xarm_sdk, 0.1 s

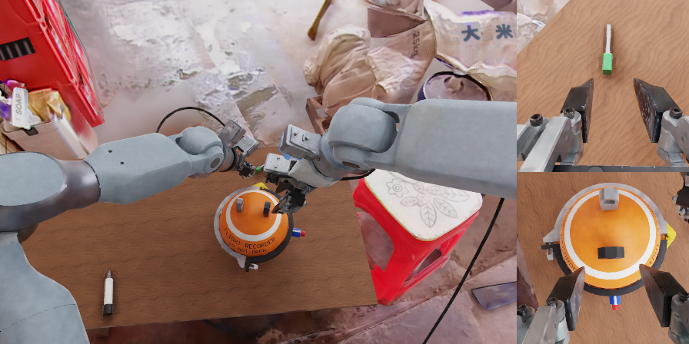R 420 -33 696, 9 36 -93, 97 -26 -1, 49. L 615 14 513, 33 -37 -87, -74 -67 1, 34. Camera 103 31 1381, 50 -4 -87, -8 -100 0
right.set_servo_cartesian([419.8, -32.8, 696.3, -179.7, -22.1, 74.7])
right.set_gripper_position(409)
left.set_servo_cartesian([614.7, 14.1, 513.1, 179.7, -29.7, -47.9])
left.set_gripper_position(283)

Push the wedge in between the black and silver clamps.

right.set_servo_cartesian([421.3, -29.0, 687.9, -179.8, -22.1, 74.4])
right.set_gripper_position(364)
left.set_servo_cartesian([618.7, 11.7, 506.5, 179.7, -29.7, -48.8])
left.set_gripper_position(205)
